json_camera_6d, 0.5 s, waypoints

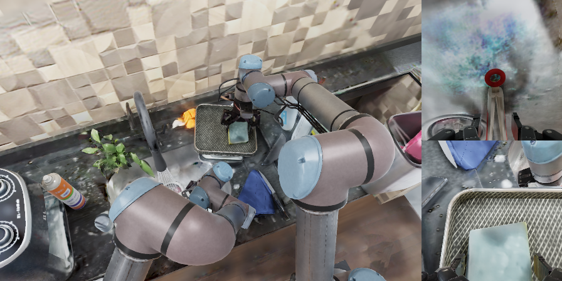R 111 -34 1138, -7 73 68, -100 -4 -7, 88. L -116 273 1217, -53 52 66, 4 80 -60, 42. Camera 1025, 0 -50 -86
{"right": {"position": [0.111, -0.034, 1.138], "rotation": [0.024, 0.682, -0.731, -0.997, -0.036, -0.067], "gripper": 0.088}, "left": {"position": [-0.116, 0.273, 1.217], "rotation": [0.846, 0.295, 0.444, 0.037, 0.798, -0.601], "gripper": 0.042}}

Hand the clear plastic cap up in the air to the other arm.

{"right": {"position": [0.134, -0.097, 1.056], "rotation": [0.024, 0.682, -0.731, -0.997, -0.036, -0.067], "gripper": 0.087}, "left": {"position": [-0.120, 0.248, 1.153], "rotation": [0.840, 0.319, 0.439, 0.004, 0.806, -0.592], "gripper": 0.076}}
